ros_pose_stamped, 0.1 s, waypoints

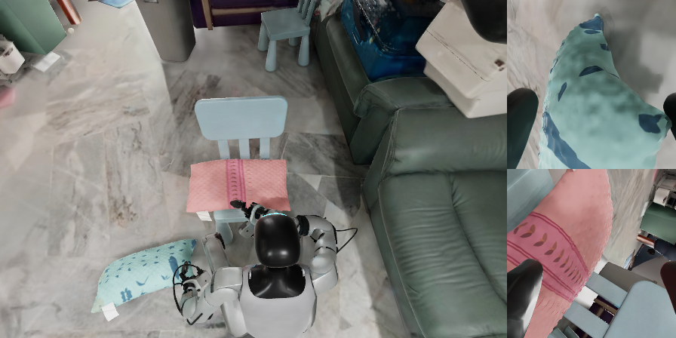R 273 105 476, 49 69 -53, 14 54 83, 78. L 127 346 160, 76 16 -63, -55 -33 -76, 77. Camera -152 49 1418, 53 0 -85, -4 -100 -3
right_pose: {position: {x: 0.2727, y: 0.1049, z: 0.4757}, orientation: {x: 0.183, y: 0.856, z: 0.444, w: 0.190}}
right_gripper: {position: 0.0780}
left_pose: {position: {x: 0.1273, y: 0.3463, z: 0.1598}, orientation: {x: -0.757, y: 0.490, z: -0.306, w: 0.306}}
left_gripper: {position: 0.0771}

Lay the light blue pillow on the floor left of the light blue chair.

right_pose: {position: {x: 0.2719, y: 0.1054, z: 0.4758}, orientation: {x: 0.179, y: 0.858, z: 0.444, w: 0.187}}
right_gripper: {position: 0.0779}
left_pose: {position: {x: 0.0957, y: 0.3435, z: 0.1961}, orientation: {x: -0.756, y: 0.483, z: -0.311, w: 0.313}}
left_gripper: {position: 0.0780}
